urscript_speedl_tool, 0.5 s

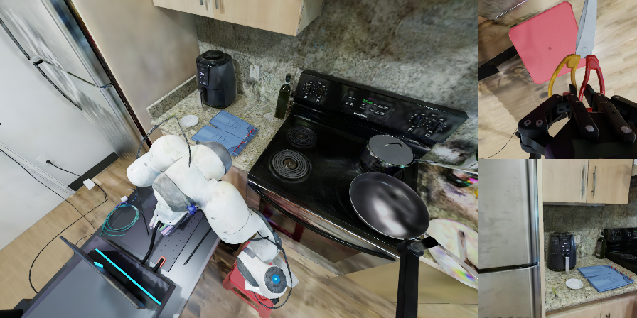R 107 1008 47, 1 100 0, 55 -1 -83, 22. Camera 881, -1 80 61, 100 1 0

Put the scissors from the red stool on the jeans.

speedl(in_tool([0.000, 0.001, -0.219, 0.00, 0.00, 0.00]), a=5)
rq_move(255)
